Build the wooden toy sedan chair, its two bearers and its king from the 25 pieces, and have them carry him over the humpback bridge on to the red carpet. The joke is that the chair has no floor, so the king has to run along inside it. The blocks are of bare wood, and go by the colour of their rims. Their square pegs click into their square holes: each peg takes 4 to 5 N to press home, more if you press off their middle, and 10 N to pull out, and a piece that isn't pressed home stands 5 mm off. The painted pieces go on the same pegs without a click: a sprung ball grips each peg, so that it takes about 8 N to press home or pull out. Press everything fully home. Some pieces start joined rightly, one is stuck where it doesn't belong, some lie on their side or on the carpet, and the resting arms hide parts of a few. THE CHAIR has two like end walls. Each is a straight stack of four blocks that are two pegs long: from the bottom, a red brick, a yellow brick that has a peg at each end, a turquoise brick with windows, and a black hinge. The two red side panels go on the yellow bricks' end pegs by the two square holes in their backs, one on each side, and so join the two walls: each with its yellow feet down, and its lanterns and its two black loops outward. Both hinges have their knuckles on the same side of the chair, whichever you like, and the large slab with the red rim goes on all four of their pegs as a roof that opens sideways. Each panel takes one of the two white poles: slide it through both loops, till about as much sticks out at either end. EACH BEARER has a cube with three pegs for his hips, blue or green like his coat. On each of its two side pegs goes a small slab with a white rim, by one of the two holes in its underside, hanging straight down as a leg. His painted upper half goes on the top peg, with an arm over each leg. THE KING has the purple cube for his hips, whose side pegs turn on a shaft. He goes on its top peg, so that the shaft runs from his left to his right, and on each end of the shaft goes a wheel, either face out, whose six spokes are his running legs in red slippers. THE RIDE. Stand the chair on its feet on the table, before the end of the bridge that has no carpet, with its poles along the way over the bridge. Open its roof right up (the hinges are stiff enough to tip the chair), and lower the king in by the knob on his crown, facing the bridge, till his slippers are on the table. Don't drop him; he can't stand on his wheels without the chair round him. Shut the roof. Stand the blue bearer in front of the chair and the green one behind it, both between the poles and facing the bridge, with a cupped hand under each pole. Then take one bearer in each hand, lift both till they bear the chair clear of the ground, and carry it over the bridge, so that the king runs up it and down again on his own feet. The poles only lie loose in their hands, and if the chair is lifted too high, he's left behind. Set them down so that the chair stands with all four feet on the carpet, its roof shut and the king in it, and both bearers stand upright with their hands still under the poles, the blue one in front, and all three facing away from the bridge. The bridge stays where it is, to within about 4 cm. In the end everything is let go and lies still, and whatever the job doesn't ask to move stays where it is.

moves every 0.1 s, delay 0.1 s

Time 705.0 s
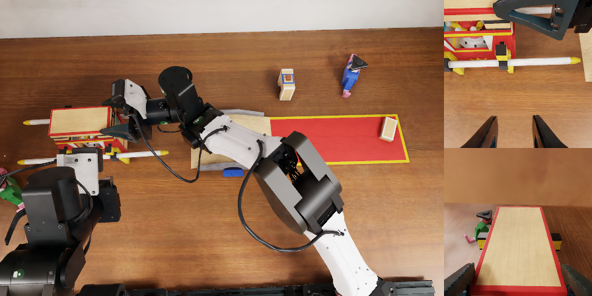C568 R433652330401511491491499600063 L440650294497575567600499505026

R502502501
R502502502
R502502503
R501502503499501500531
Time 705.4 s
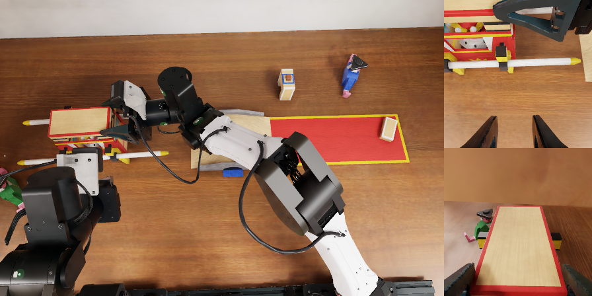C568 R433652329401511491491498600063 L440650294497575567600499505026

R500501503499501500531
R501500503499500500525
R500495500498498502500
R500494498497497502500
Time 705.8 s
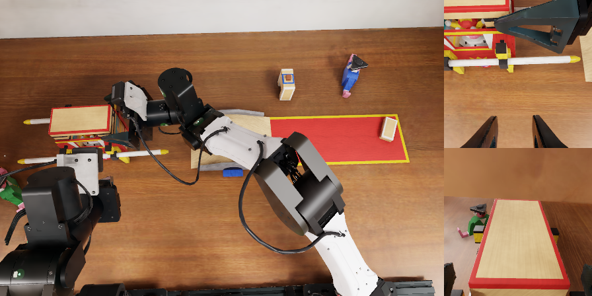C568 R433654331401513495494495600092 L440650294497575567600499505026

R500494497496497502500
R500494497496497502500
R500494497496497502500
R500493497496496503500
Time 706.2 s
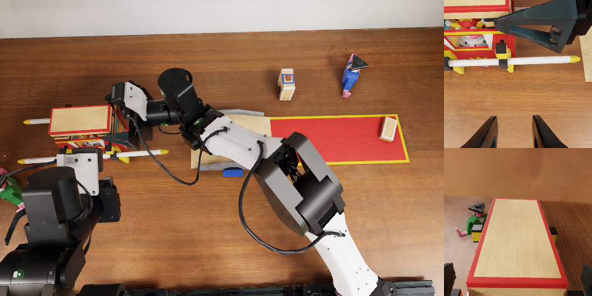C568 R433654331401514495495495600092 L440650294497575567600499505026

R500493496495496503500
R500493496495496502500
R500494497495496502500
R500493497496496503500
R500493497496497503500
R500493497495497502500
R507488497495497502500
R514481497496496503500
R522473498496496503500
R527457499498496505500
